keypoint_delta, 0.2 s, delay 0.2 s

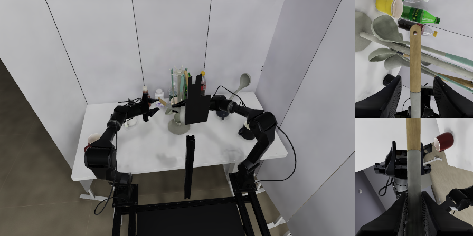R -15 745 795, -99 12 -5, 13 93 -33, 18. L -109 764 846, 67 32 67, 4 -92 40, 43. Camera 1044, 0 71 70, 100 0 0

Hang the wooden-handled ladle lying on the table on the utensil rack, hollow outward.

R500497498503514490498481502 L500500500500496502500504498
